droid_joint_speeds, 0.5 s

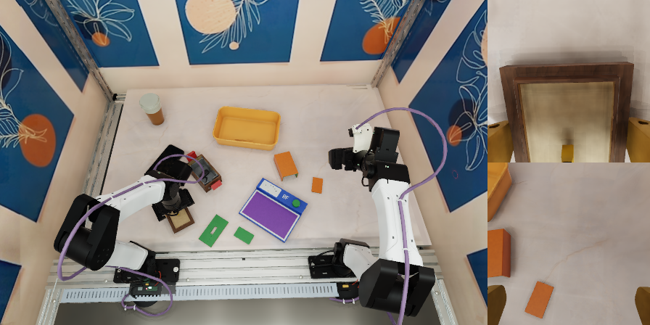R joints -11 58 52 -40 -12 -12, 295 -334 201, 70 7 -71, 8 -100 -1, 90. L joints -26 80 38 -44 -9 -54, 203 235 17, 11 11 -99, 49 -87 -4, 76. Camera -172 -12 961, 51 0 -86, -2 -100 -2

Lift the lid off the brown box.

[0.00, 0.00, 0.00, 0.00, 0.00, 0.00, 0.03, 0.01, 0.00, 0.00, -0.01, 0.00, 0.01, 0.00]
